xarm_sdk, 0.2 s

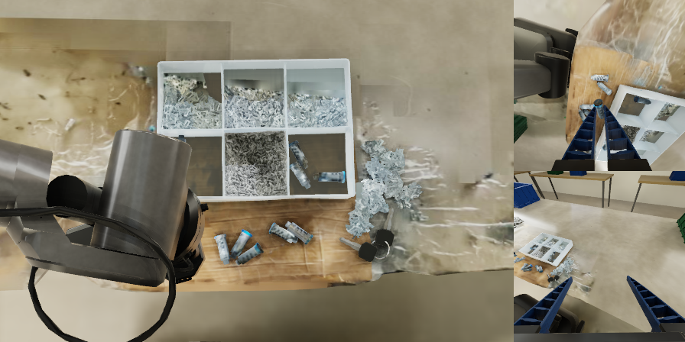R 241 -413 239, 75 31 -59, 39 -92 0, 101. L 244 89 69, 0 0 -100, 96 30 0, 12. Camera 190 -2 893, 15 0 -99, 2 -100 0
right.set_servo_cartesian([241.2, -413.0, 239.1, 179.9, -54.0, 22.9])
right.set_gripper_position(850)
left.set_servo_cartesian([243.9, 88.8, 69.4, -180.0, -0.1, 107.2])
left.set_gripper_position(104)

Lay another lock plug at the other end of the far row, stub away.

left.set_servo_cartesian([252.3, 86.2, 68.2, -178.5, 0.0, 125.9])
left.set_gripper_position(46)
